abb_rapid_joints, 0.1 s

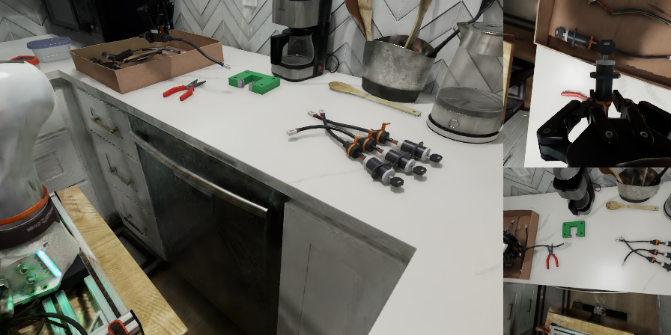R joints 96 46 -85 -92 45 97 77, 526 367 152, 0 0 -100, 93 36 0, 31. Camera 37 -607 392, 54 61 -58, 75 -67 -2
MoveAbsJ [96.1,46.4,-84.8,-92.0,45.3,96.7,76.9], vmax, fine, tool0;
g_MoveTo 31.1;

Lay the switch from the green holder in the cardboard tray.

MoveAbsJ [96.2,44.2,-82.6,-89.1,42.7,96.2,66.2], vmax, fine, tool0;
g_MoveTo 0.0;
